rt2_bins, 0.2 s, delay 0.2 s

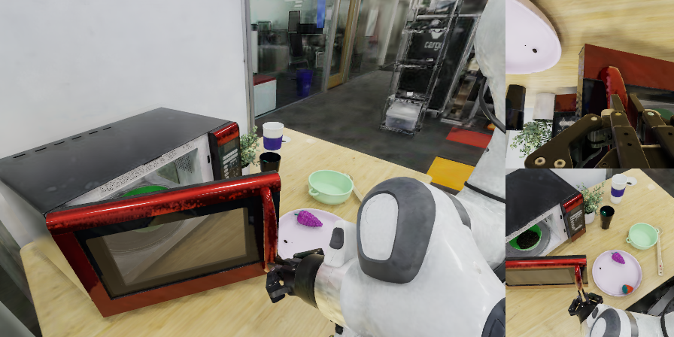R 417 302 129, 72 -28 -63, 33 94 -4, 12. Camera 273 581 554, 50 -69 -53, -81 -58 0

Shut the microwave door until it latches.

0 144 115 128 128 129 128 219
